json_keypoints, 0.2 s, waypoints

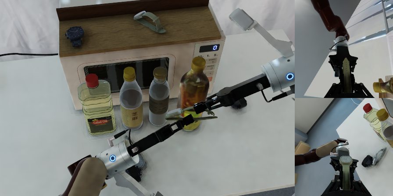R 468 -86 288, 0 90 -44, 67 -33 -67, 15. L 457 -63 264, 13 -89 45, 55 -31 -77, 14. Camera 110 90 833, 59 -11 -80, -18 -98 0
{"right": {"points": [468.8, -194.0, 340.6, 456.8, -80.7, 299.1, 479.9, -92.0, 276.0]}, "left": {"points": [441.7, 43.7, 211.0, 466.4, -67.9, 251.4, 447.7, -57.4, 277.6]}}

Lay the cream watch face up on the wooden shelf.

{"right": {"points": [468.5, -194.4, 340.4, 461.6, -83.1, 295.0, 474.9, -89.6, 281.5]}, "left": {"points": [441.9, 44.3, 210.6, 471.7, -70.1, 243.8, 443.1, -54.2, 283.9]}}
